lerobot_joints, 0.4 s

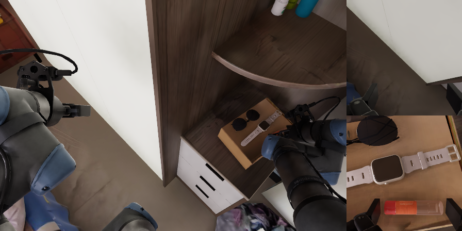R joints -108 -97 -128 -25 108 -42, 463 -434 105, 40 19 -90, 43 -90 0, 85. L joints -45 -54 -111 -84 70 40, 379 284 414, 48 -1 -88, 0 -100 1, 88. Camera 61 7 996, 47 -1 -88, 1 -100 2
{"right_j1.pos": -107.9, "right_j2.pos": -97.3, "right_j3.pos": -128.4, "right_j4.pos": -24.8, "right_j5.pos": 107.8, "right_j6.pos": -41.7, "right_grip.pos": 97, "left_j1.pos": -45.2, "left_j2.pos": -54.0, "left_j3.pos": -111.5, "left_j4.pos": -83.6, "left_j5.pos": 69.9, "left_j6.pos": 40.0, "left_grip.pos": 100}

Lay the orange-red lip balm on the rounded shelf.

{"right_j1.pos": -108.0, "right_j2.pos": -96.1, "right_j3.pos": -127.9, "right_j4.pos": -26.9, "right_j5.pos": 107.7, "right_j6.pos": -41.8, "right_grip.pos": 39, "left_j1.pos": -45.2, "left_j2.pos": -54.0, "left_j3.pos": -111.5, "left_j4.pos": -83.6, "left_j5.pos": 69.9, "left_j6.pos": 40.0, "left_grip.pos": 100}
